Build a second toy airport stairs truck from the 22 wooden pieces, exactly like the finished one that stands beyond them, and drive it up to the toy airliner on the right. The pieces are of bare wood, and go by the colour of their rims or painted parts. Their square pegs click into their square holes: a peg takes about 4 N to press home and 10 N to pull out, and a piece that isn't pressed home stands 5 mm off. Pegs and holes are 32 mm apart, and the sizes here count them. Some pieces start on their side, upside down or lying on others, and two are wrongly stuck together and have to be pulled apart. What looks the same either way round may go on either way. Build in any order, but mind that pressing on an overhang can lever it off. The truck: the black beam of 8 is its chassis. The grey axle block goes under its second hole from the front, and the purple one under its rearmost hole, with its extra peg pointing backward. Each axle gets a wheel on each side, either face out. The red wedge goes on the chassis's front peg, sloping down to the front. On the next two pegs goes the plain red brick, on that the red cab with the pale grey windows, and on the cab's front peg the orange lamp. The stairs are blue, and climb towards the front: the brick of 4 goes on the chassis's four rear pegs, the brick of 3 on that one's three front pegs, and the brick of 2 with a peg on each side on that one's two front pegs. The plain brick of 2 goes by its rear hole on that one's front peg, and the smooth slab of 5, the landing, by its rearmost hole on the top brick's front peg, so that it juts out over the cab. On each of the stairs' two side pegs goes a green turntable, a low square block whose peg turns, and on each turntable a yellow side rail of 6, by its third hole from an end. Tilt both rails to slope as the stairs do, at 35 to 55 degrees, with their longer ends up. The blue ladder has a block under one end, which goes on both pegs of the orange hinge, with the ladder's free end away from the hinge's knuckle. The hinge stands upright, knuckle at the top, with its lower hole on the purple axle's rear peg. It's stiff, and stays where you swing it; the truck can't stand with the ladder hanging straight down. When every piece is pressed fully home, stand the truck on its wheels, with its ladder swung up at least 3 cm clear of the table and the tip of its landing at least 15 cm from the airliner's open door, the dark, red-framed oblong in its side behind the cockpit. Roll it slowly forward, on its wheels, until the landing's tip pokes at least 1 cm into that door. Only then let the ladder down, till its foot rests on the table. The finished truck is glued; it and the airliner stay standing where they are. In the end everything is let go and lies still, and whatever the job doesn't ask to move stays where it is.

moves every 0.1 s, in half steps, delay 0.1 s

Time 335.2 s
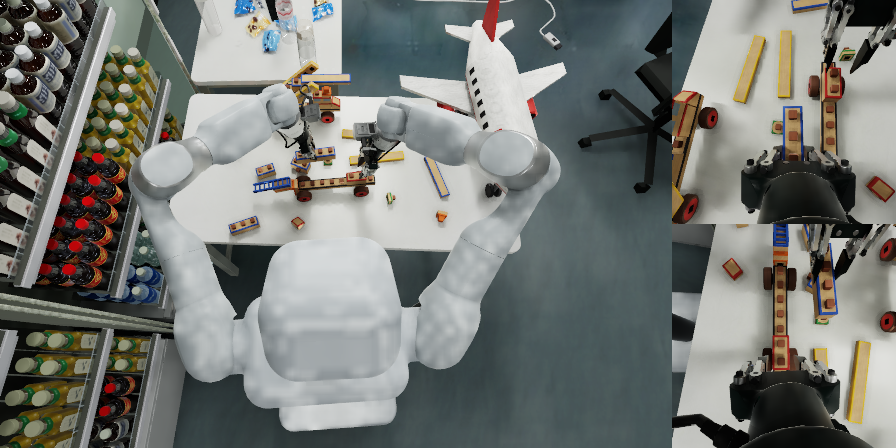C571 R516776385475597498490500600041e583654328 L484776397526597503515499401031e410668328

L507492438502506501490
L498498437
L500498455
L506508473498504499490e513470494
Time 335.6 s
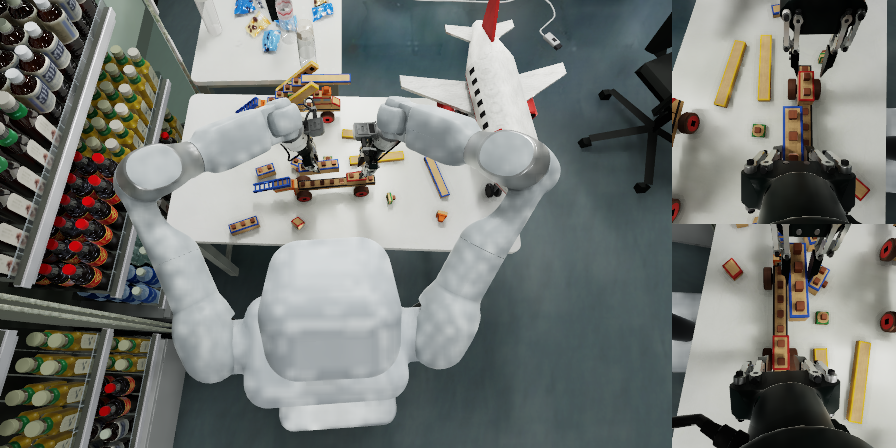C571 R516776385475597498490500600041e583654328 L485775386525597503512500401031e408663326

L504518483e524470499
L493524488
L495520490
L502514489
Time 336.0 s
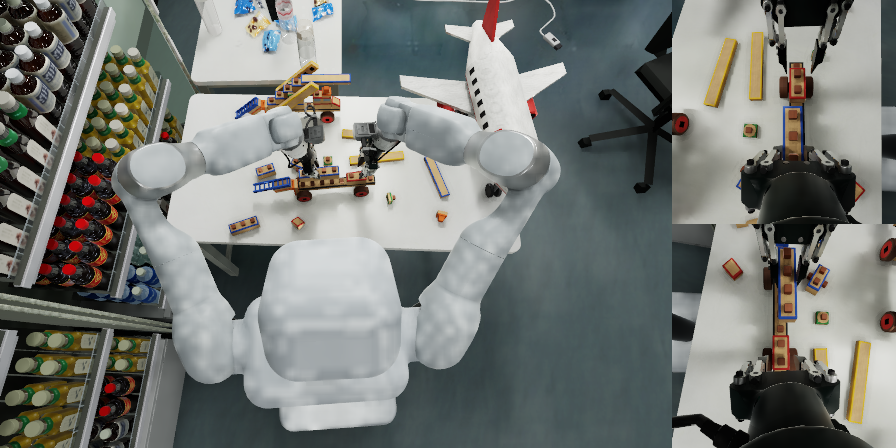C571 R516776385475597498490500600041e583654328 L485779384525597503511500401031e410660325

L501514491e517484499
L501512491e522480500
L496512495
L499510494
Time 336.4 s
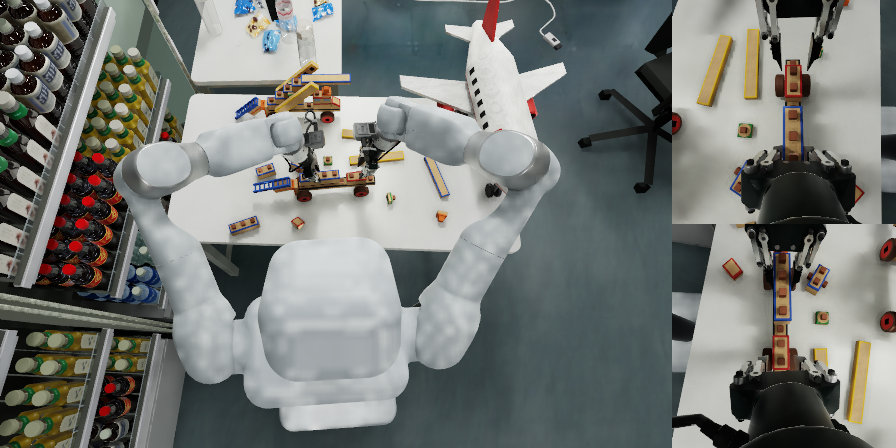C571 R516776385475597498490500600041e583654328 L485782382525597503511500401031e412659325

L503506495
L502502497e507494500
Le507492500
hold
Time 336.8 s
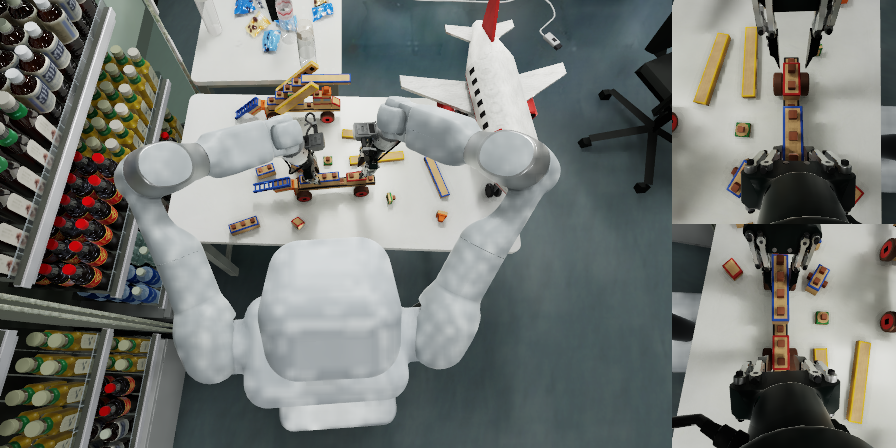C571 R516776385475597498490500600041e583654328 L485783381525597502511500401031e413658325

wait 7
L494500498
L488498497502502501490
L485500497
L489502498
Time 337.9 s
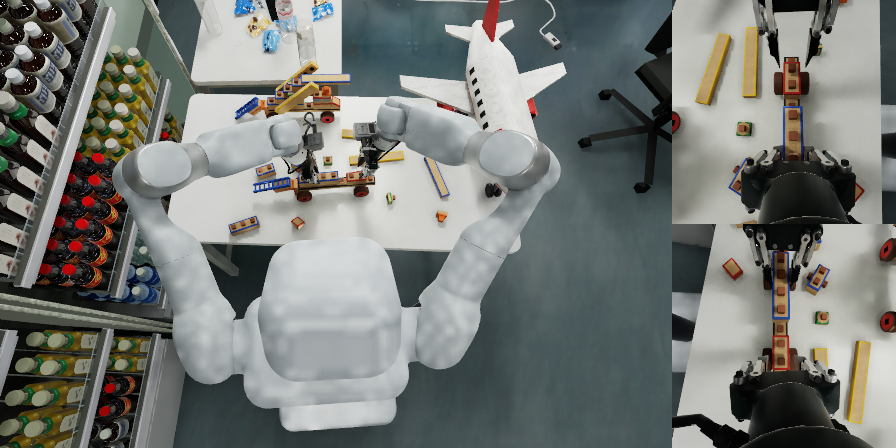C571 R516776385475597498490500600041e583654328 L484782382525597503510501401031e413657325

L494504498e512490500
L494506498e514490500
L494508498
L496510500
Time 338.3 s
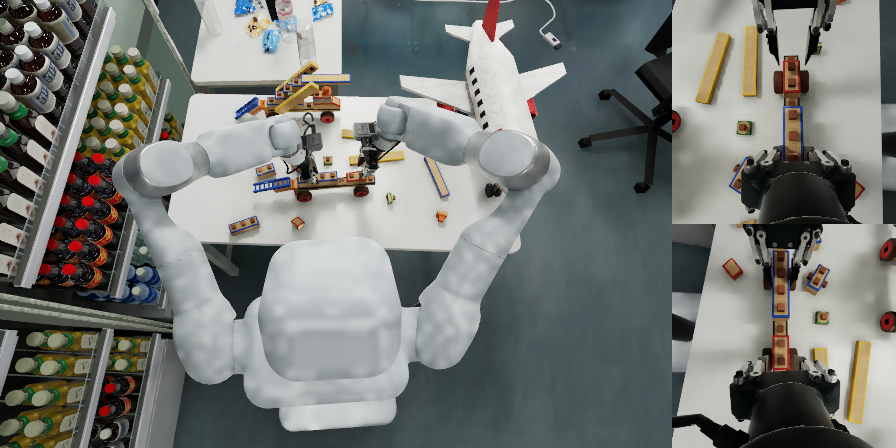C571 R516776385475597498490500600041e583654328 L483783382525597503510501401031e414656325

L499510497
L497512498
L497514498
L496514500
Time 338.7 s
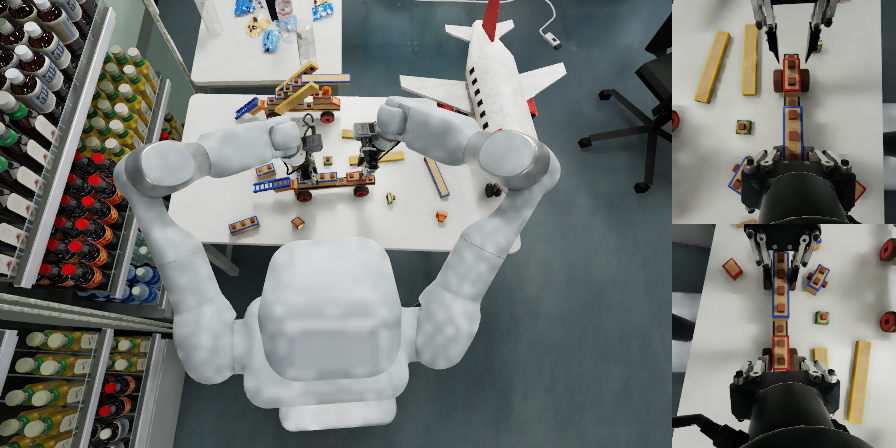C571 R516776385475597498490500600041e583654328 L483784382525597503510501401031e414656325

L497510501
L497510498
L495508497
L495508497
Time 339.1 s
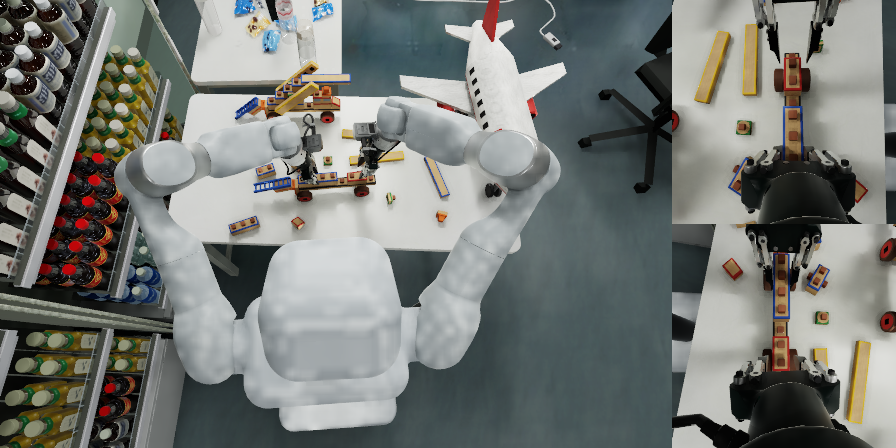C571 R516776385475597498490500600041e583654328 L484784382526597504510501401031e414657325

L495510497
L495510497
L495508497
L495508497
L495508497
L495508497
L495508497
L495508497
L495508497
L495498497
L495486497
L501488498
L511492502
L514496500
L509498501
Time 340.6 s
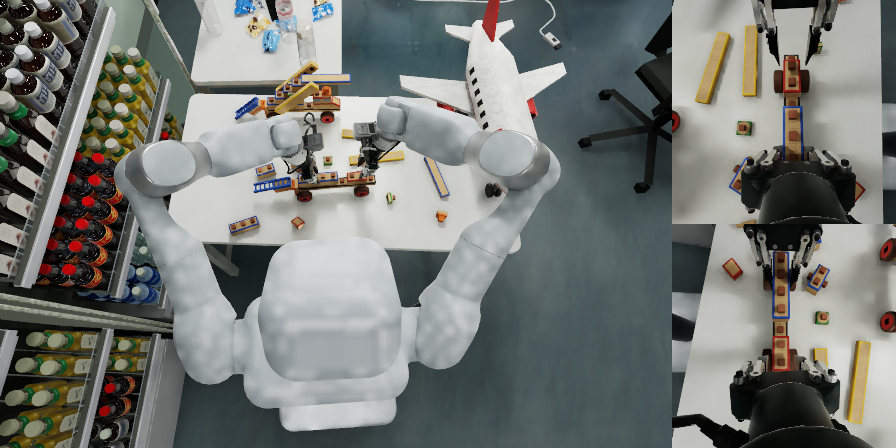C571 R516776385475597498490500600041e583654328 L484783382525597503510501401031e415656325

hold
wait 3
L494500498
L489500498
L488500497
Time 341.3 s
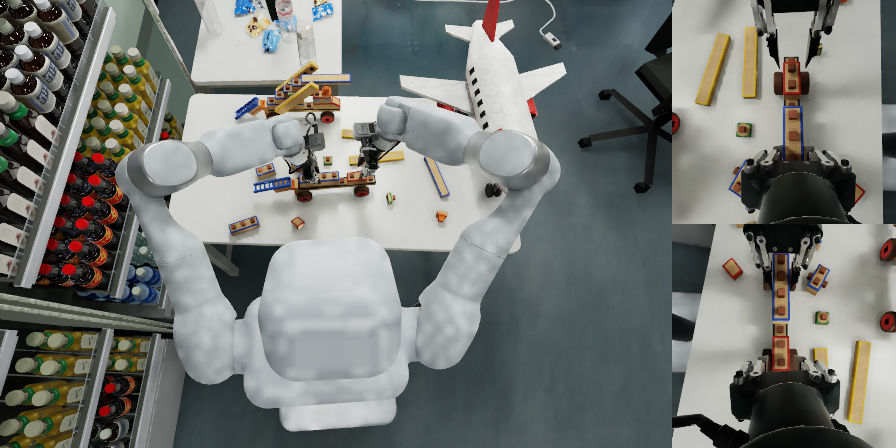C571 R516776385475597498490500600041e583654328 L484783382525597503510501401031e415656325

L489500498
L494502498
L497504501
L498504499
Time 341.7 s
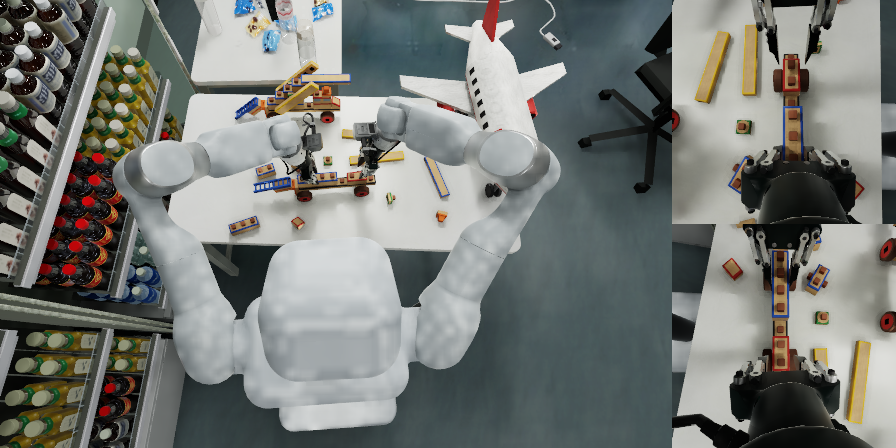C571 R516776385475597498490500600041e583654328 L483783381525597503510501401031e414656325

L498506499
L498508499
L498510499
L497512501
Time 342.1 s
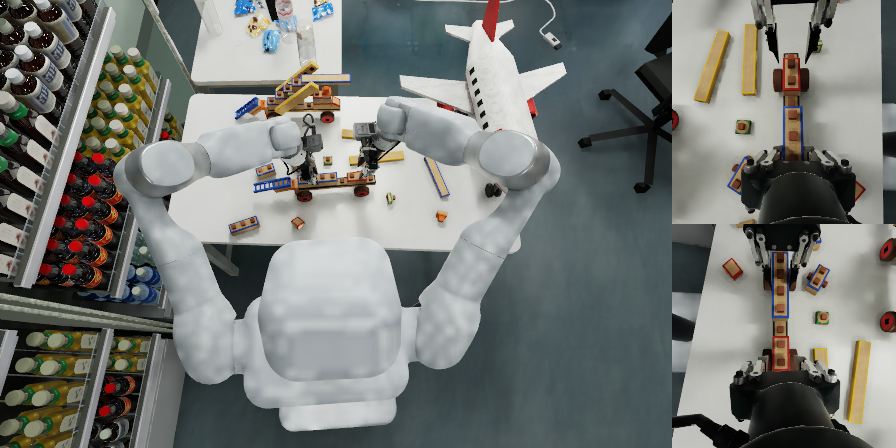C571 R516776385475597498490500600041e583654328 L483784381525597503510500401031e414657325

L497512501
L498510499
L498504499
hold
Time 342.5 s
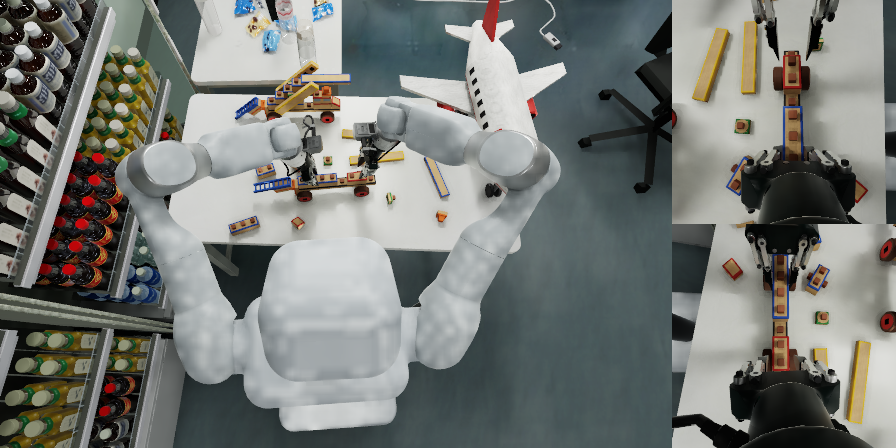C571 R516776385475597498490500600041e583654328 L483785381525597503510501401031e414657326

hold
L498510496
L497518493497500501490
L495524490
L493530486496500502490
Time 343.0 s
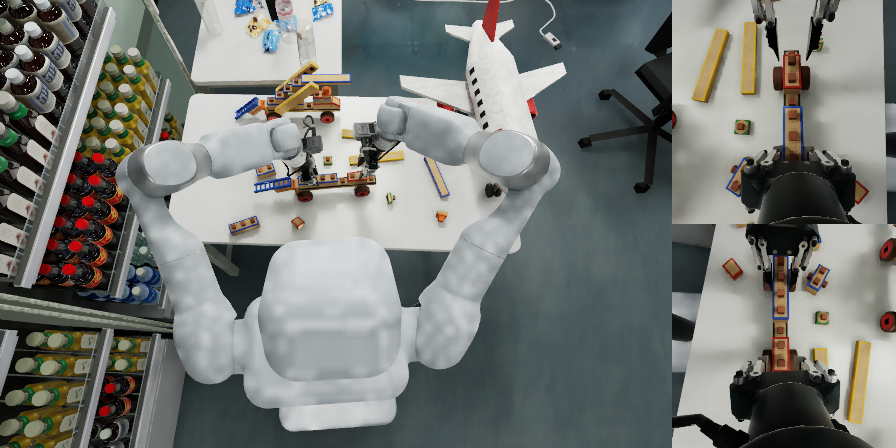C571 R516776385475597498490500600041e583654328 L484786382526597503510501401031e414658326

L488530485
L488524485495500504490
L488520485
L488520485
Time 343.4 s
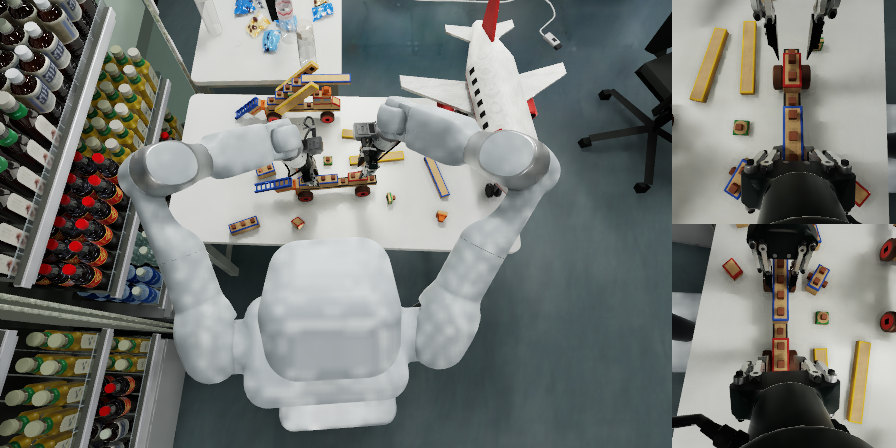C571 R516776385475597498490500600041e583654328 L484787382526597503510500401031e414659326

L488520485
L492506495499500502490
L494492501502500501490
L494494501
L497496501
hold
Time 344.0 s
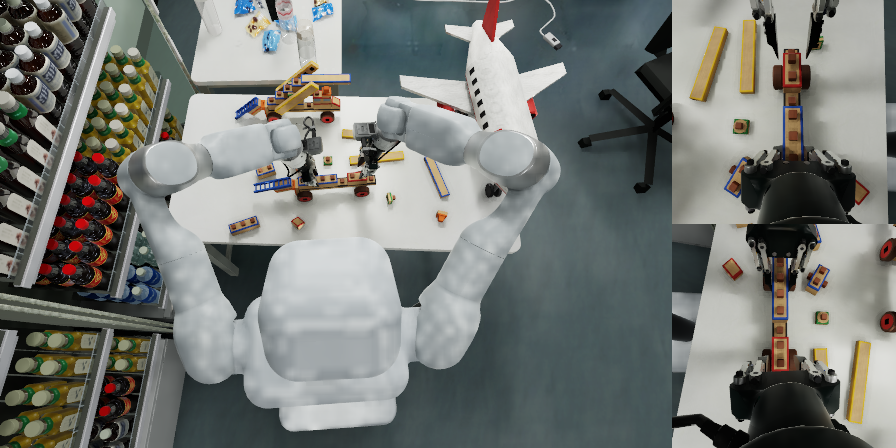C571 R516776385475597498490500600041e583654328 L483787381525597503510501401031e414658326

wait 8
L500502500
L500502500500500500514
L500502500500500500511
L501502498500500500510
hold
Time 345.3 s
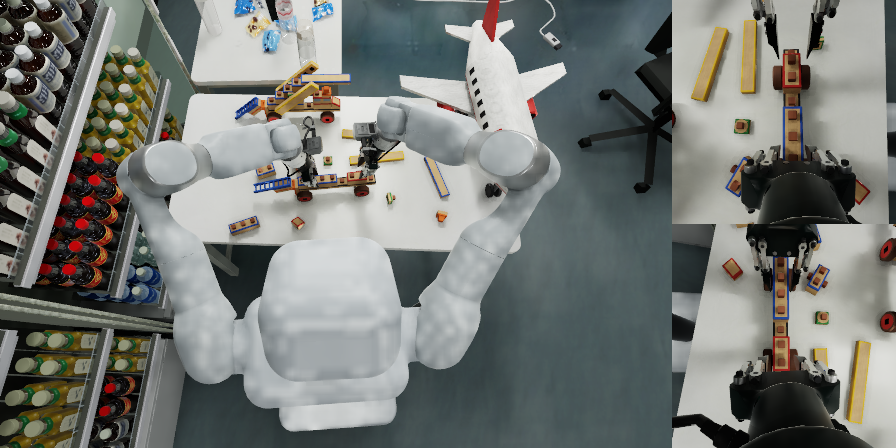C571 R516776385475597498490500600041e583654328 L483787382525597504510501401041e414658326

hold
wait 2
L497490498
L494476498
L487452501
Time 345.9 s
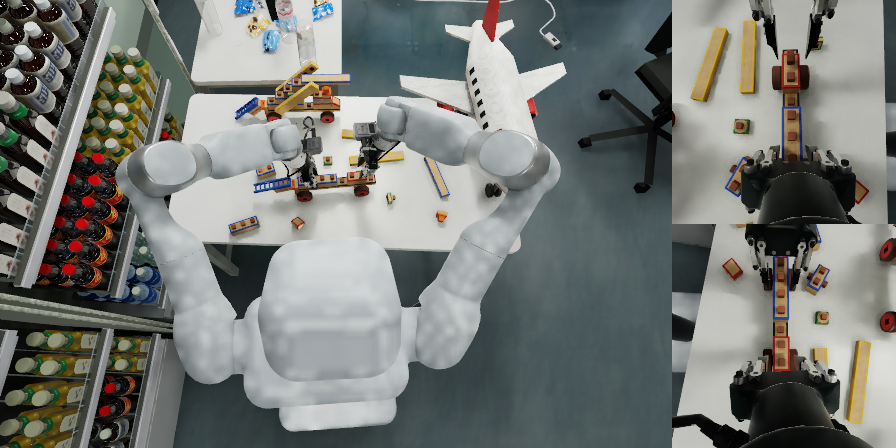C571 R516776385475597498490500600041e583654328 L483785381525597503510501401041e413656324

L483436501
L464448489503496495507
L444470476505494489507
L452492474501496491505
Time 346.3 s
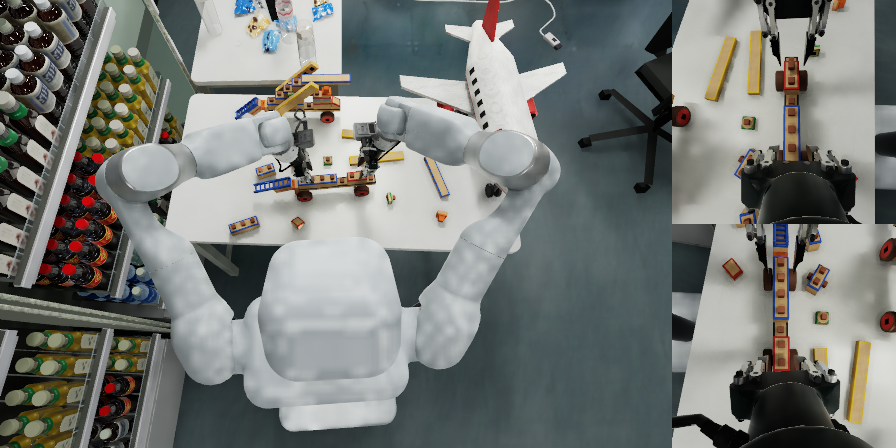C571 R516776385475597498490500600041e583654328 L478776380528596505512502401045e408652319

L453502473501496491500
L448504466505496489500e440496457
L433510464502492489500e431500448
L438510460502494489500
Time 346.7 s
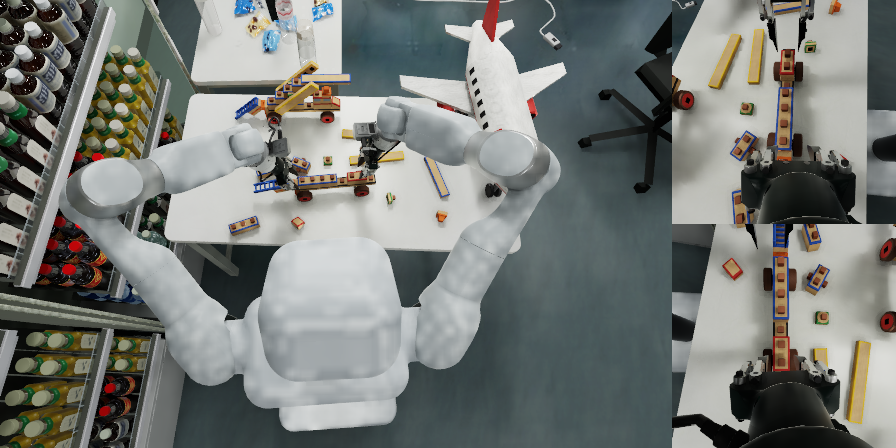C571 R516776385475597498490500600041e583654328 L466776374536593509516503401047e392652309

L437510464503494488500
L438510463501494487500
L438510463503494488500
L437510462503492488500
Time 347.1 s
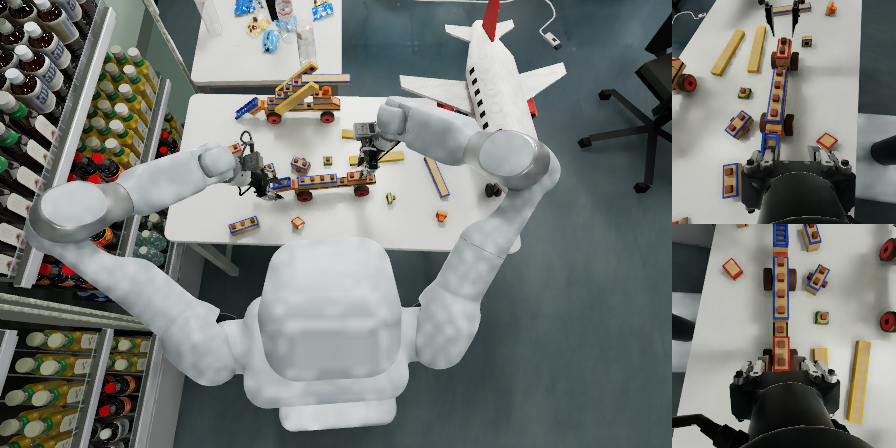C571 R516776385475597498490500600041e583654328 L453778367544589513520504402047e379656297

L440512464500492488500e433540426
L439512466500494488500e437546424
L439510466501494487500
L442510465501494487500
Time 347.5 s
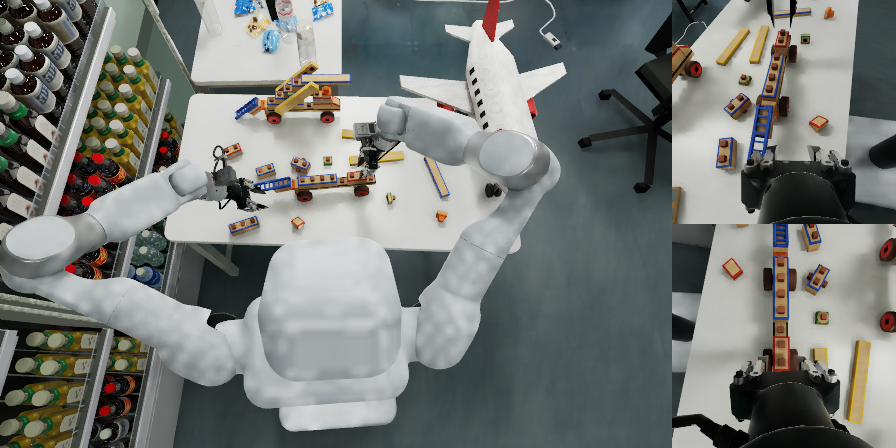C571 R516776385475597498490500600041e583654328 L441780360551585516525503403047e366663282

L441510467503494488500
L439512466503494488500
L439512466501492487500
L440512468501492487500e469568411
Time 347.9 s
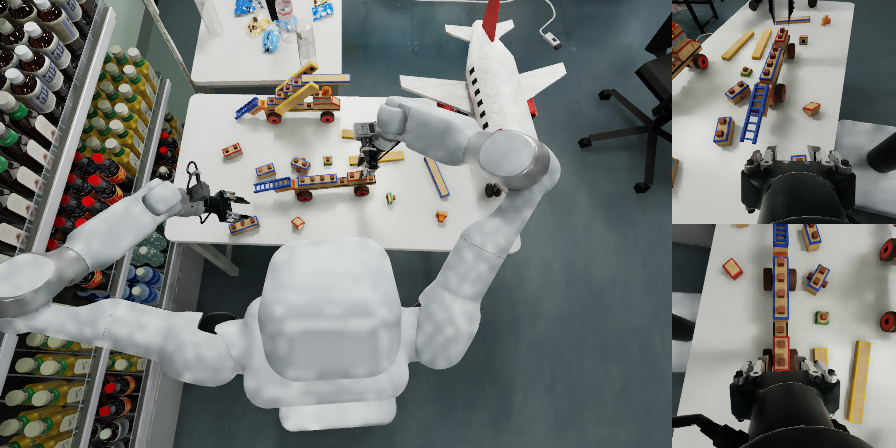C571 R516776385475597498490500600041e583654328 L431782354557580519528502404047e359671268

L445512474503494488500e475574417
L455510481502494489500
L462508485501496491500
L475504491
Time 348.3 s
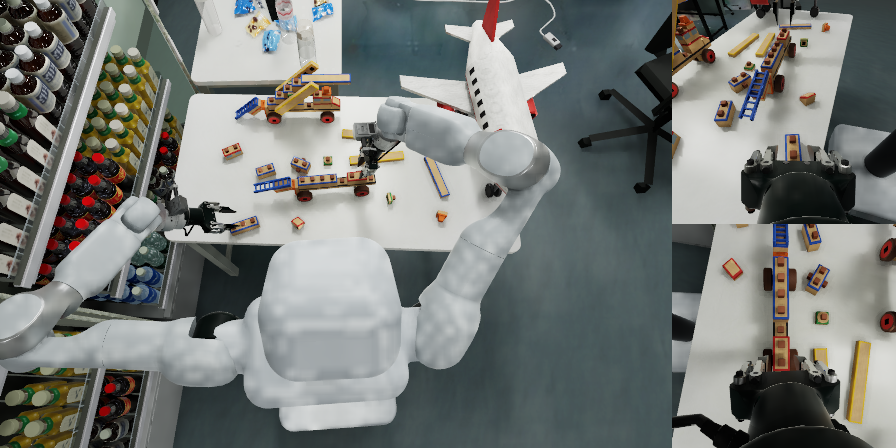C571 R516776385475597498490500600041e583654328 L421784348562575522532501405047e355684253

L486512496502498497500e498534477
L492516497502498497500e499520490
L494520494500498496500
L495518497
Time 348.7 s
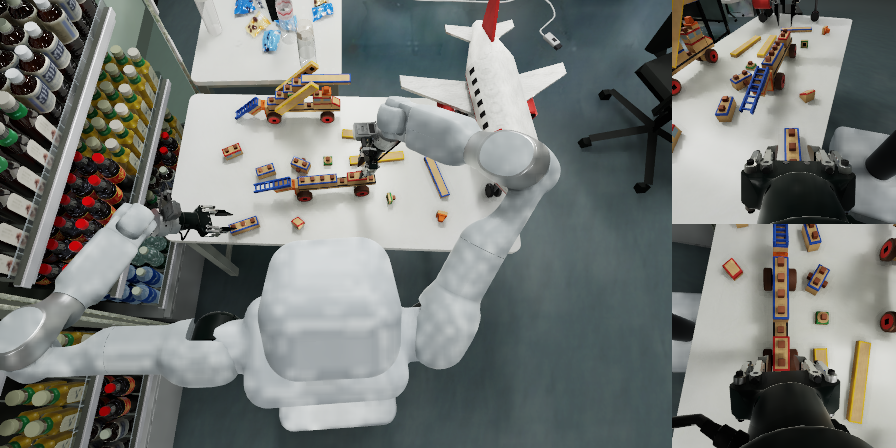C571 R516776385475597498490500600041e583654328 L418787347565572524533501406047e354689249

L496518495499498497500
L495514497
L495516497499498497500
L497512498
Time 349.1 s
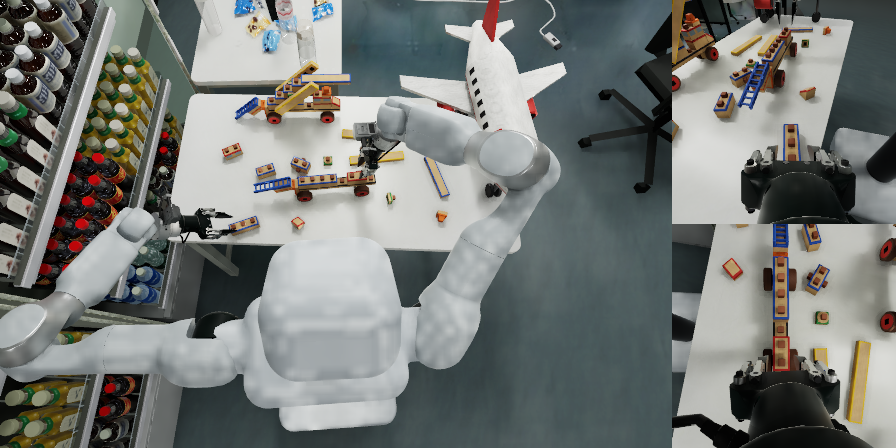C571 R516776385475597498490500600041e583654328 L418790346566571524534501406047e354689250

L497506498
hold
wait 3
L512514508
L523528512
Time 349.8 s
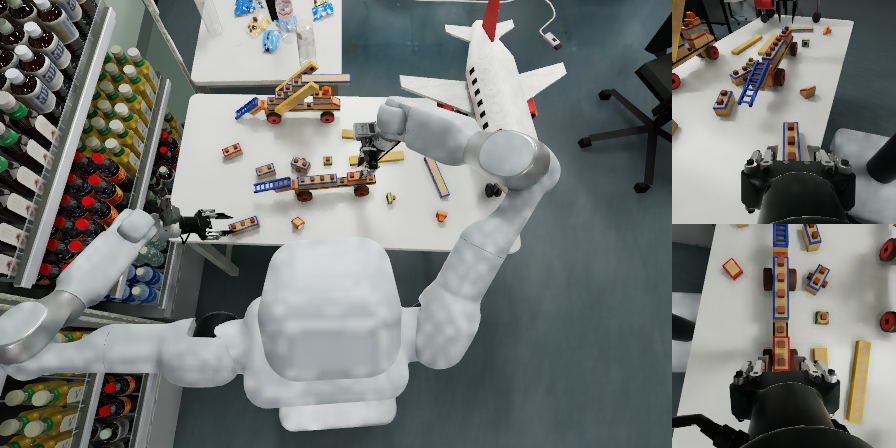C571 R516776385475597498490500600041e583654328 L419791347566571525535501406047e355687253

L519526503
L516524498
L518520505
L518520505
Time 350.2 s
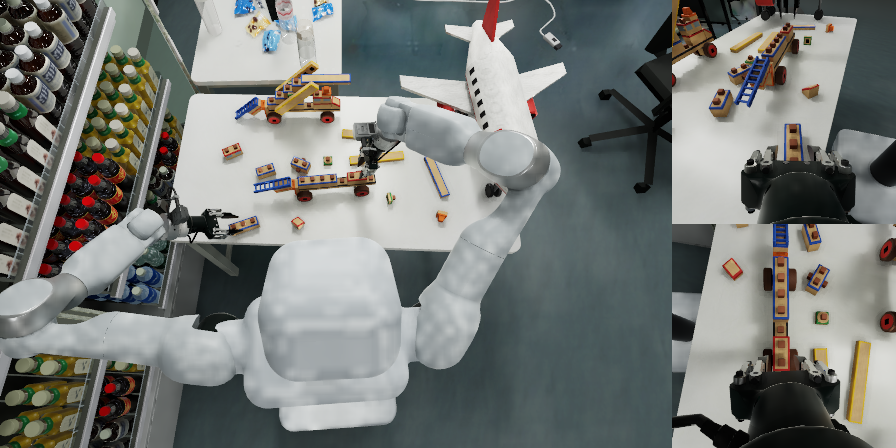C571 R516776385475597498490500600041e583654328 L422796348566571525535500406047e356682262

L515518503
L512514503
L511512502
L511510502
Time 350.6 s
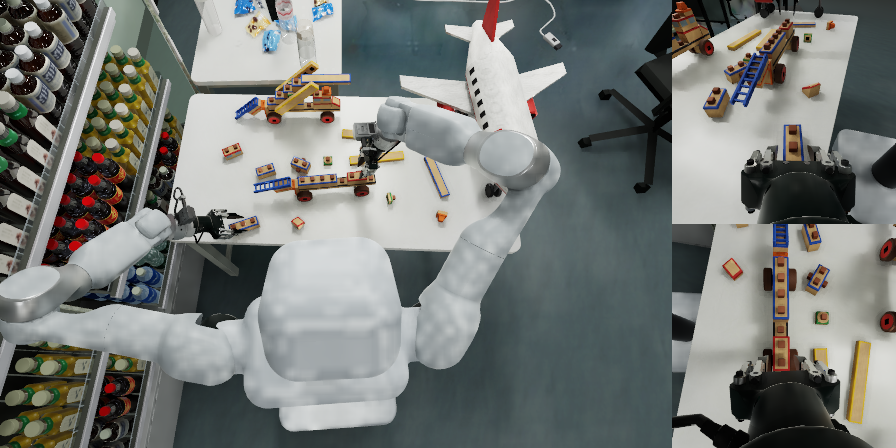C571 R516776385475597498490500600041e583654328 L425798349566571524535500406047e357681267

L511510502
L509510504
L506506502500500500460
L502502501500500500460
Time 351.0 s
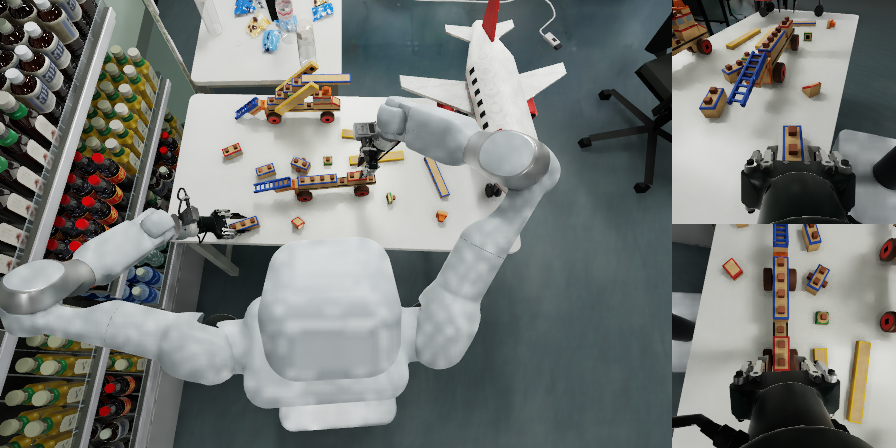C571 R516776385475597498490500600041e583654328 L426800350566571524535500406037e357681270

L502500501500500500463
L502500501500500500470
L502500501500500500470
L502500501500500500470
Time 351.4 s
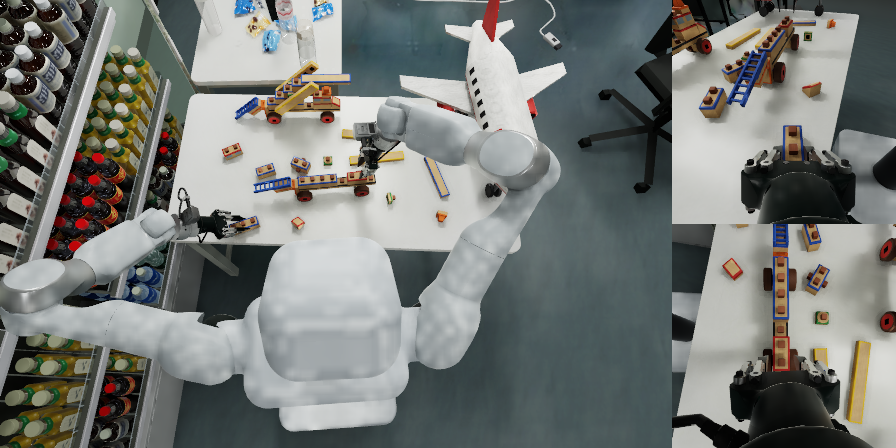C571 R516776385475597498490500600041e583654328 L427800350566571524534500406031e357680269

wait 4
L500478500
L500456500500502500490
L532438516501506498490
L564432529501510498490
L575442531503512499490
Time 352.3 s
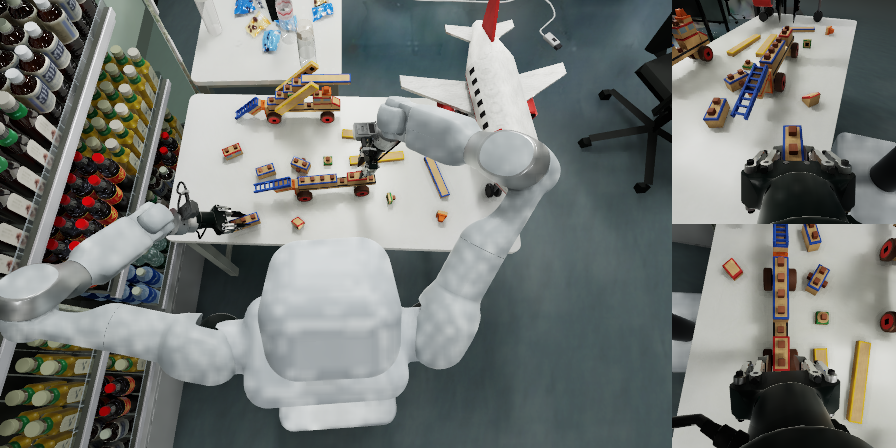C571 R516776385475597498490500600041e583654328 L432790352567571522532499405031e358678269

L567458529502510501490e513484539
L562470526500508500490e515490540
L542478515
L540482516500504500490
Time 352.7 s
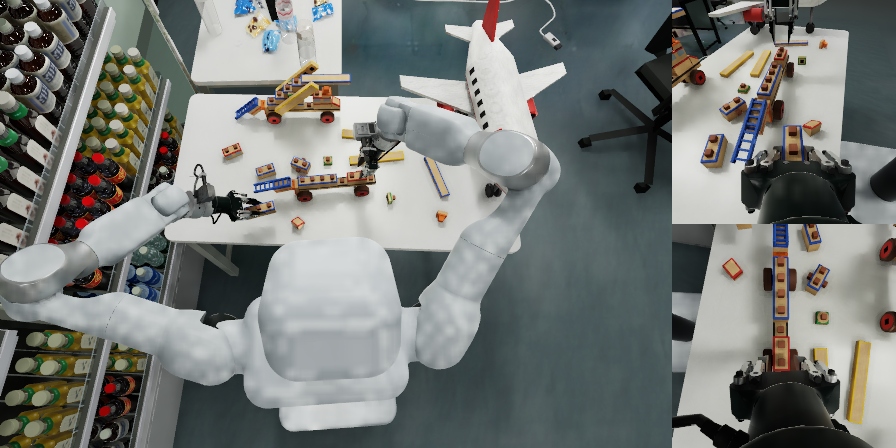C571 R516776385475597498490500600041e583654328 L444783358568571519526500404031e361674278

L551480521499506502490
L565470528500508500490
L539482518
L536486518502504501490e512500526
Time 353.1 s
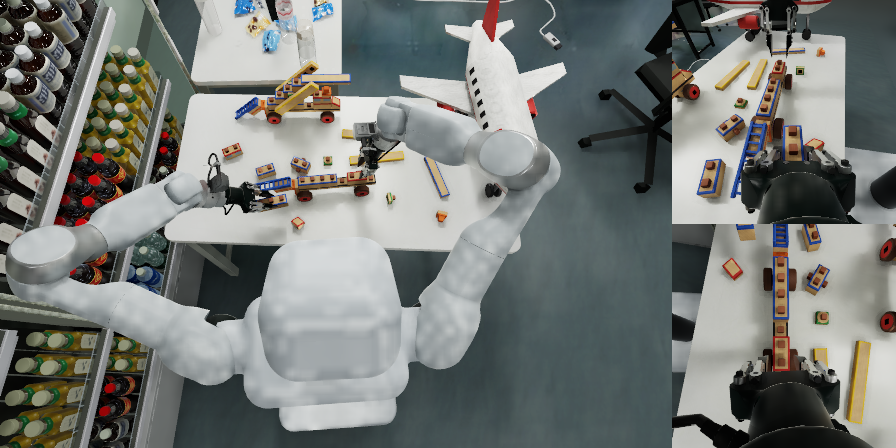C571 R516776385475597498490500600041e583654328 L453779361568571516524500403031e365671285

L549482524500506500490e518500538
L566470530501508498490
L538484519
L538486519502504501490
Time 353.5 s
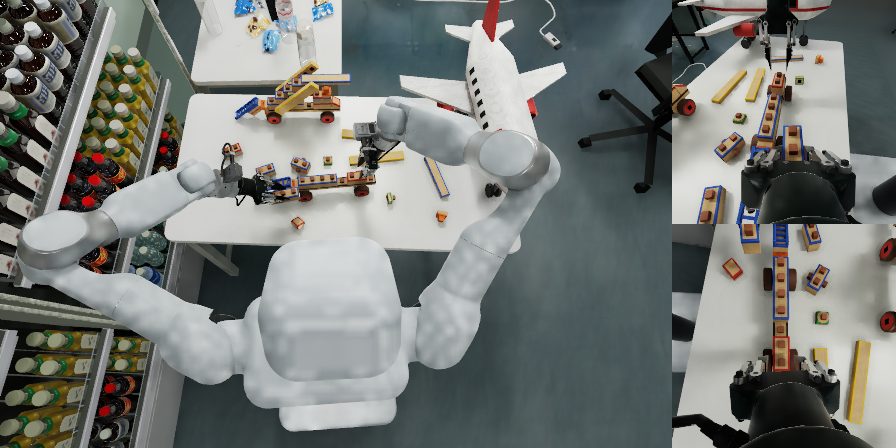C571 R516776385475597498490500600041e583654328 L464775366569571514519500402031e369670294

L550482525499506502490
L566472530500508500490
L538484522e517504525
L536488521500504500490e515510524
